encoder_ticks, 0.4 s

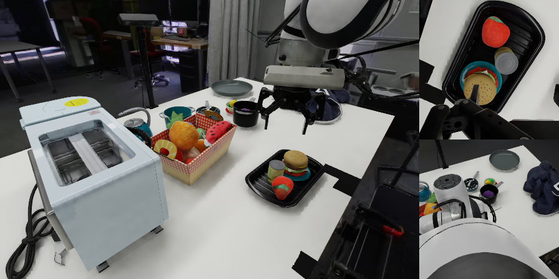R joints -15 -11 12 -148 2 137 59, 430 -29 173, -1 -1 -100, 91 42 -1, 88. Camera 246 444 444, 58 -62 -53, -73 -68 0
1875,1921,2183,364,2076,3608,2721,88

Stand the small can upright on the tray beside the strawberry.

1875,1926,2182,368,2076,3608,2721,87
